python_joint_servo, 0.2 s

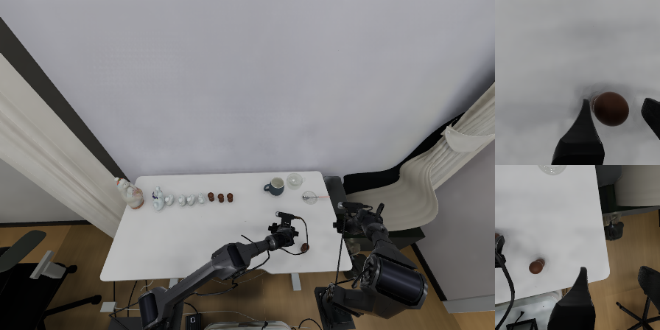R joints -28 83 -40 0 35 -17, 250 -430 232, 24 -14 -96, -17 -98 10, 61. L joints -63 164 -133 34 47 -70, 333 -192 51, 50 -13 -86, -25 -97 1, 61. Camera -54 11 1057, 63 -3 -78, -5 -100 1
right.servo_j([-0.490, 1.453, -0.700, -0.007, 0.602, -0.294])
right.gripper.move(0.061)
left.servo_j([-1.096, 2.871, -2.313, 0.601, 0.828, -1.221])
left.gripper.move(0.061)

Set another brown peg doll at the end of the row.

left.servo_j([-1.081, 2.901, -2.358, 0.580, 0.848, -1.189])
left.gripper.move(0.021)
